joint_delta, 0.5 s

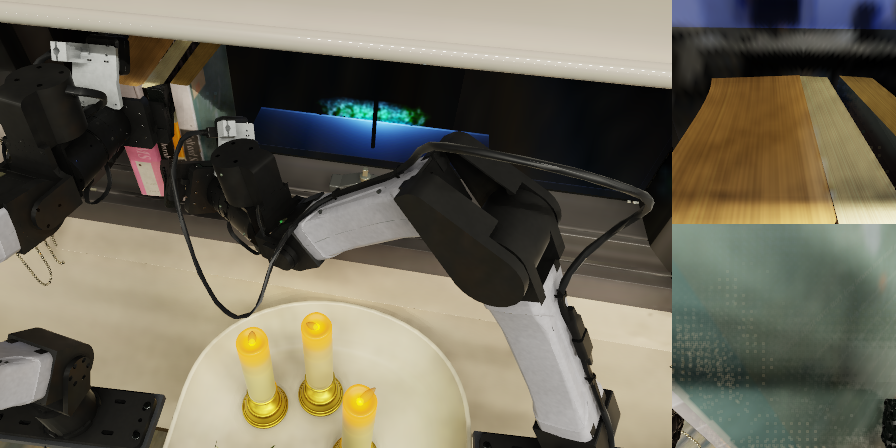R joints 63 122 77 34 16 29, 318 211 174, 68 71 -18, 60 -68 -42, 94. L joints -12 47 34 7 -10 -1, 332 264 294, 99 -6 -11, -6 -100 0, 80. Camera -217 -57 683, 66 8 -75, 12 -99 0

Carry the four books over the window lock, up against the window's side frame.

R521631669429518513499 L675495470624735521467
